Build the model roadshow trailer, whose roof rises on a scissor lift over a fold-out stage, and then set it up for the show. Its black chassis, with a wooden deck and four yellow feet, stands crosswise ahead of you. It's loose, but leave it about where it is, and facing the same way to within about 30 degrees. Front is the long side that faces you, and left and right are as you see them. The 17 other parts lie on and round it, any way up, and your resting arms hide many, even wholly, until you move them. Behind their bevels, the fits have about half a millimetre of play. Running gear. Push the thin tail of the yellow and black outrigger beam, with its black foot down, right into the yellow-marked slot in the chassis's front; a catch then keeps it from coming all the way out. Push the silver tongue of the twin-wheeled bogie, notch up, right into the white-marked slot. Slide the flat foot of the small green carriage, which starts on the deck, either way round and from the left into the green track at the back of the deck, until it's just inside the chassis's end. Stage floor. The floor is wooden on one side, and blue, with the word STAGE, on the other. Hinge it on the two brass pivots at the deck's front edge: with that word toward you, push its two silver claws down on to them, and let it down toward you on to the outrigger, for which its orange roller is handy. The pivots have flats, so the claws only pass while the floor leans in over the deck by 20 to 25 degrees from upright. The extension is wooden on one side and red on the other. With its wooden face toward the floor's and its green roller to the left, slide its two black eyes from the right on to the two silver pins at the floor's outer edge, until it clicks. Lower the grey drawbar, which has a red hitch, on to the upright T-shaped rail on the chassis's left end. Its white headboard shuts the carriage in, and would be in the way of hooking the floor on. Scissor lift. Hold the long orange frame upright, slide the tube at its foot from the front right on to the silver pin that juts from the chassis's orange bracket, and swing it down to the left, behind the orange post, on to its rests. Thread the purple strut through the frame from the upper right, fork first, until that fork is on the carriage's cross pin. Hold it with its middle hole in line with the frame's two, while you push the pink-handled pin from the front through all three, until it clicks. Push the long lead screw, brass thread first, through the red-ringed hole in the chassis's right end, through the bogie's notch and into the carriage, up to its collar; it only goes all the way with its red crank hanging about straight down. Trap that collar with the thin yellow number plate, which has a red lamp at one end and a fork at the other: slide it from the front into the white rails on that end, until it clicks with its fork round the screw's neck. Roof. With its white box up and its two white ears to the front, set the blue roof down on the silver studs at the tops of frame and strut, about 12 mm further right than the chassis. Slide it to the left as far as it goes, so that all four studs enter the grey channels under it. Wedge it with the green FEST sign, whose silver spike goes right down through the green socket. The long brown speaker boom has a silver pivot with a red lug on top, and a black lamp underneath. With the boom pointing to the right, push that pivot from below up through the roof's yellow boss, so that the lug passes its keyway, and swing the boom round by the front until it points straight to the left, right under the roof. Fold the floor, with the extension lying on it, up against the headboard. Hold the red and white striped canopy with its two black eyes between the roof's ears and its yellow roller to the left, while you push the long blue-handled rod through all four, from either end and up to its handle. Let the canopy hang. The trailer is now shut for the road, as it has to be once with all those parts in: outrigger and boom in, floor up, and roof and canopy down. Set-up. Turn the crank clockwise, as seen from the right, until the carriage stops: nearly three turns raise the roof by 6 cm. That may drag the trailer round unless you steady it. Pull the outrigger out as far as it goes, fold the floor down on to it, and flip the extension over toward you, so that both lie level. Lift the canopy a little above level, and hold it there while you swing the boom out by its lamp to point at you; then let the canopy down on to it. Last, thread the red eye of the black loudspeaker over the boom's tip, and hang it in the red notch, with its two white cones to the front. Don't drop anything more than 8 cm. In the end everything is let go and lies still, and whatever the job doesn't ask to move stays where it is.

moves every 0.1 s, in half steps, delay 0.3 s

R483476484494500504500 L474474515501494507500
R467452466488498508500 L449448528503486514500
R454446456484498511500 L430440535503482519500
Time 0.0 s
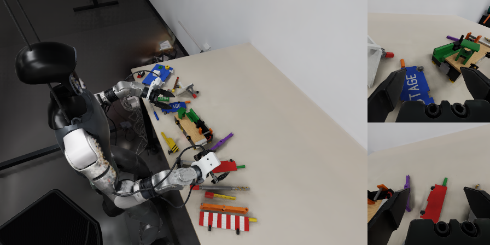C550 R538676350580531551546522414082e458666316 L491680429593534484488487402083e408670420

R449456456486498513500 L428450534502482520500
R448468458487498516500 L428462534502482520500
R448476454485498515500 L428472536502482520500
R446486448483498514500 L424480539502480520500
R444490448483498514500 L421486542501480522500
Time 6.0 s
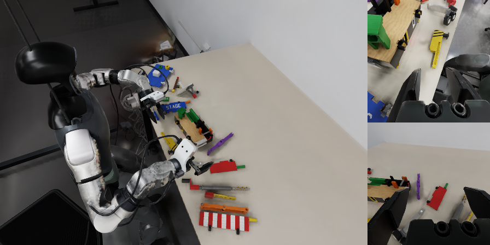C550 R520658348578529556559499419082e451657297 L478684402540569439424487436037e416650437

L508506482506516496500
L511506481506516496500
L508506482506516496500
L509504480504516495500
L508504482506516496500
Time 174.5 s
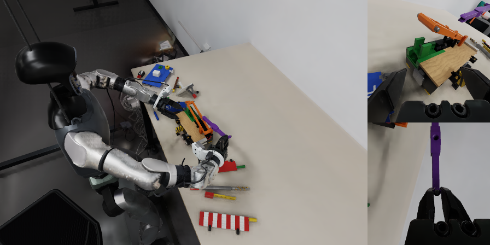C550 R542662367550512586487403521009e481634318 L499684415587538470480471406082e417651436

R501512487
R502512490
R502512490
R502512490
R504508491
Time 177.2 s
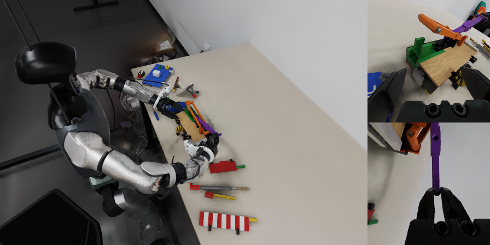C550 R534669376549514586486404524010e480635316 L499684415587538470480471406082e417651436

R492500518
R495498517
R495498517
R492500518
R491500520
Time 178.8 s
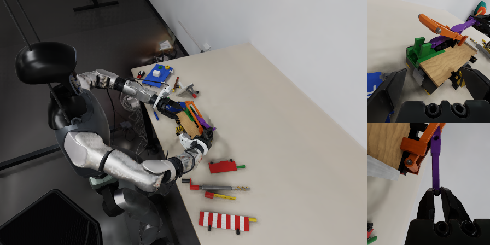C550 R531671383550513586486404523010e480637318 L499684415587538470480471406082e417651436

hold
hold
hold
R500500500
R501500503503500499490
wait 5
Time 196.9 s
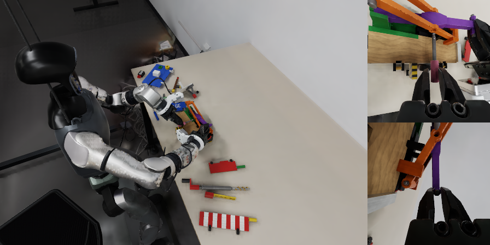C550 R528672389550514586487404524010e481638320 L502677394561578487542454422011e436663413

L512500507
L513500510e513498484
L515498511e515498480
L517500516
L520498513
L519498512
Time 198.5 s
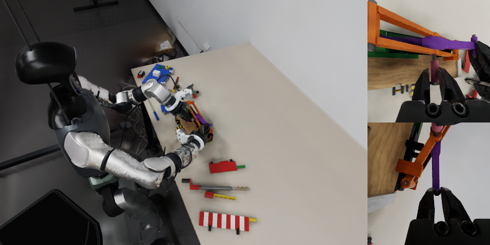C550 R528672389550514585487404523010e481638320 L510677399561578486542454422011e443658410

L508498506e508494492
L502498505
hold
hold
hold
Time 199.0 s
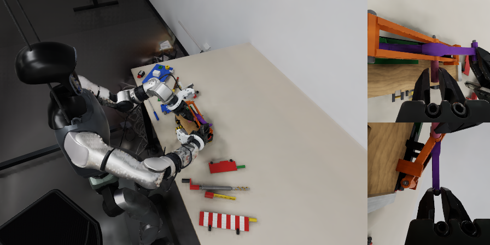C550 R528672389550514586487404524010e481638320 L512677400561578486542453422011e444657410

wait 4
L502498501500500500514
L502498501500500500514
L502500501500500500511
hold
hold
hold
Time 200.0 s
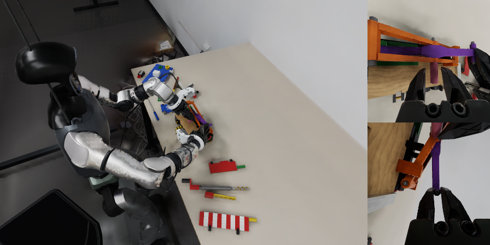C550 R528672389550514586487404523010e481638320 L512676400561578487542454422024e444657410

hold
L488488502
L479476504
L471464501
L472460499
L482472497
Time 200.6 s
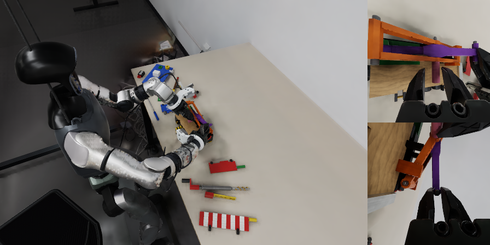C550 R528672389550514586487404523010e481638320 L510674401561579488543455422024e444657410

L491486496e503502488
L495496496e503502488
hold
L498500504
hold
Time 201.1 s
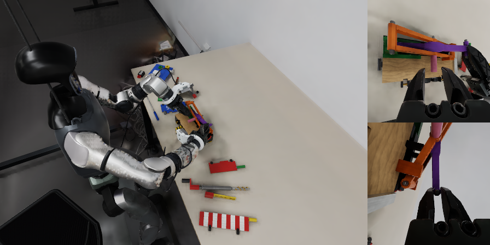C550 R528672389550514586487404523010e481638320 L507670401561578486542453422024e444658409

hold
hold
R500500500498500499514
R500500500498500499512
R500500500500500500510
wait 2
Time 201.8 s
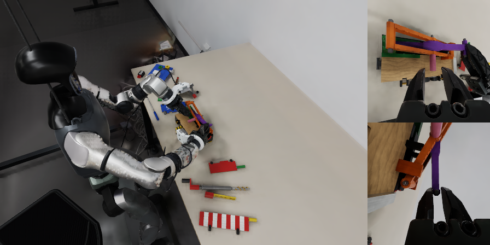C550 R528672389550514586487404523020e481638320 L507670401561578487542454422024e444658408

hold
R491498490
R486496481
R486496477
R488500488
R490500489
R490500487
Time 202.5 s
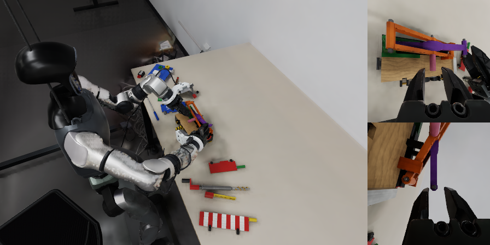C550 R527671386550514585488404524021e480637318 L507670401561578487542454422024e444658408

R489500484
R488500486
R488500486
R492500488
R494500493
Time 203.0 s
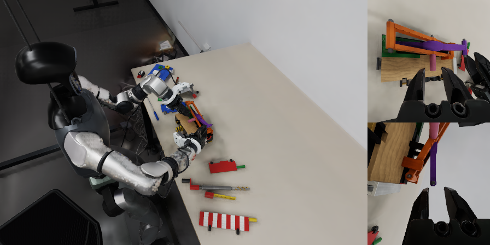C550 R525671384550514585488404523021e479636315 L507670401561578487542454422024e444658408

R497500497
hold
hold
hold
hold
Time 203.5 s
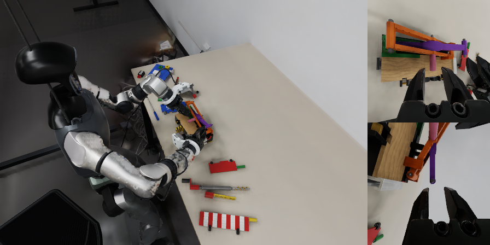C550 R524670383550514586487404523021e479634313 L507670401561578487542454422024e443659408

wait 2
R510502482486494503511 L490484524500492489500
R520504465474490504511 L482466547499486478500
R520504465473488506507 L481460549499486473500
R511512465473488508500 L481458555501484472500
R507514464471486507500 L477466562503482473500
R506514466473488506500 L481468559504484476500
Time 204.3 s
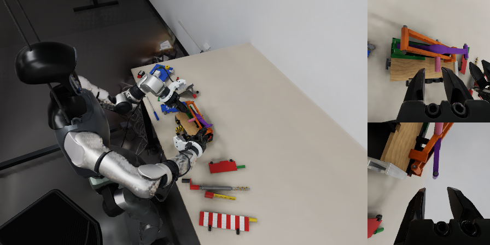C550 R526671378546524586487406533031e479632312 L505667407569572491543450425024e441661409

R503518462471488507500 L481474564508484475500
R500522459470488509500 L479478569513482475500
R500520459471490507500 L478484571514480478500
R498522454470492509500 L477482573516482479500
R495522450470492509500 L476482577520484478500
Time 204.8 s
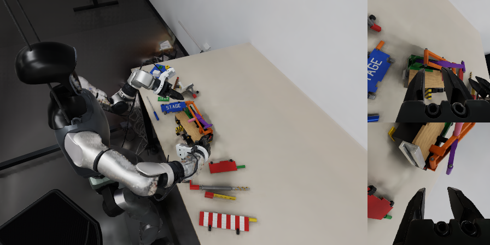C550 R526674371535543583488414550032e479628312 L500662420581559503543445428024e434665413

R495522450472492510500 L475484574521486481500
R491524446471492511500 L472482571527490483500
R488528438466494514500 L466482573531492483500
R487522449470494513500 L472486560528494486500
R484522441469496515500 L469484552532498488500
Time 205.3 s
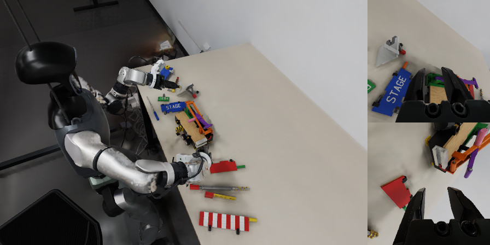C550 R525680360526562574489426566032e479625312 L495659435588544519542449425024e426667417

R480524430466496518500 L464480552537502490500
R483520445474498515500 L470484544531502494500
R481518439473498517500 L470486533528506497500
R473518436472498520500 L467490525530510500500
R476512444475498517500 L467492525528508501500
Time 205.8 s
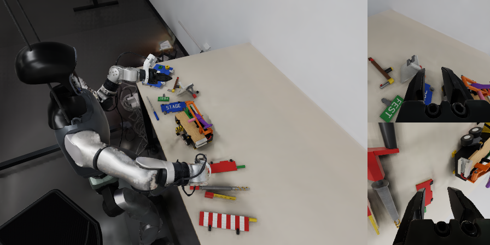C550 R520685348514579559493441580032e480624313 L488657447590532529539465415024e415667423

R475510448478500516500 L473492512525510502500
R475506452479502517500 L474494509520510504500
R476506455482502516500 L473498508521508507500
R482506457483502514500 L476496509518506503500
R487504470487500510500 L482494512514502502500
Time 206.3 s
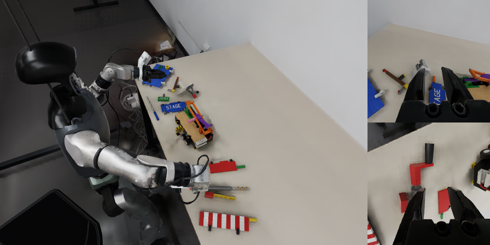C550 R515688338502589546499454589032e480623314 L482656449593529525531481407024e405665426

R495500482491500505500 L481496509512504503500
R501498487 L480498506513504506500
R503498493 L477500508513504506500
R505498493 L480496506513504506500
R502498494 L479496508513504506500
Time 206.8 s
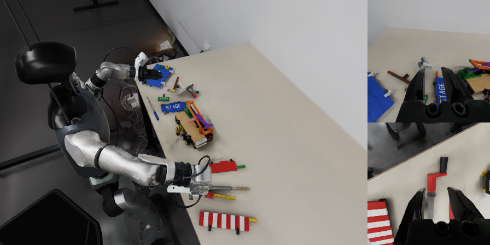C550 R511688333496591540502460592032e480624315 L478657448593531521525491404024e400663428

R503498493 L477498508513504506500
R502498494 L483498510512502503500
L488494512508498501500
L494492515504496500500
L493496512
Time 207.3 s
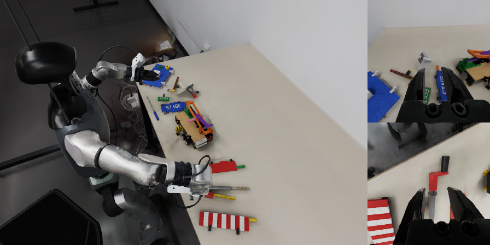C550 R512688332496592539502461592032e480623316 L475658447593533517519499402024e396661429

L494496513
L494496515
L495498511
L497500507
L498500504
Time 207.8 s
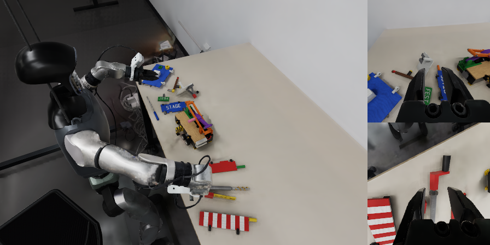C550 R512688332496592538502462592032e480623316 L474657448593533519519500402024e395660429

hold
hold
hold
hold
R499514506
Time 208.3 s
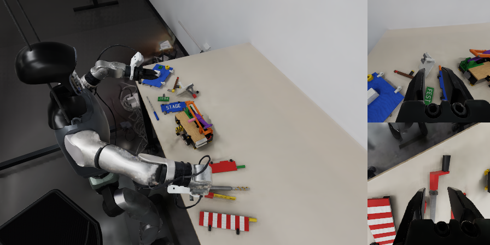C550 R512688332496592539502461592032e480624315 L474657448592533520520501402024e395660429

R498526510501502498500
R499528508
R498524510
R499522508
R497522507
R498516504
R498516504
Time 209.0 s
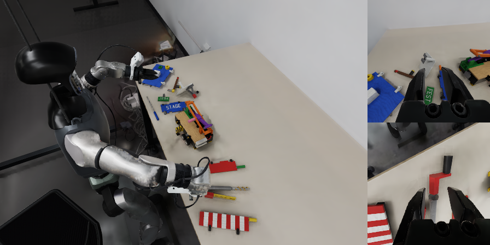C550 R512693334498592539502461592032e481625315 L474657448592533520521501402024e395660429

R499516502
R498518504
R499512502
R500506500
R499504497
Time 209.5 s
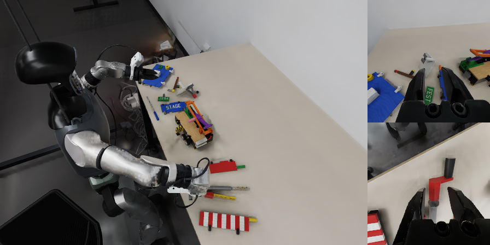C550 R512696335497592539502461592032e481627316 L474657448592533520521501402024e395660429

R499504497
R498504499
R496504498
R499504497
R498502499
hold
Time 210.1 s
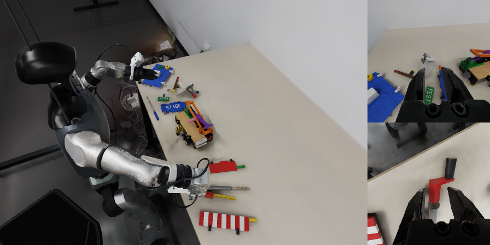C550 R512696335498592539502461592032e481628317 L474657448592533520521501402024e395660429

hold
R501500498500502500467
R501500498500502500467
R500500500501502498481
R500500500500500500484
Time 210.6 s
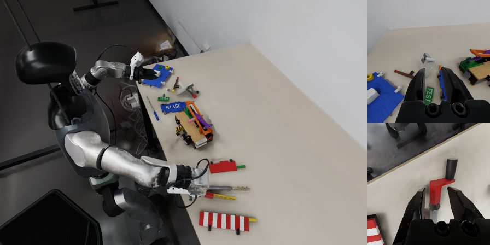C550 R511697335497592539502461592018e481628316 L474657448592533520521501402024e395660429

R500500500500500500484
R501500503502500501484
R499472497
R499444497
R499452502
